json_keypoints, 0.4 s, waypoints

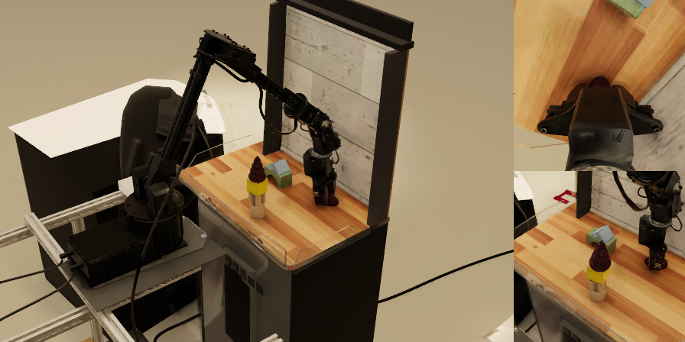R 355 -54 14, 7 -11 -99, 87 49 0, 30. Camera -432 -883 775, 51 68 -53, 80 -60 0
{"arm": {"points": [346.7, -41.3, 132.9, 332.5, -66.7, 13.7, 376.6, -42.2, 14.0]}}

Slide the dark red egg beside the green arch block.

{"arm": {"points": [348.1, -18.6, 142.4, 352.3, -36.0, 23.3, 367.4, -22.9, 23.6]}}
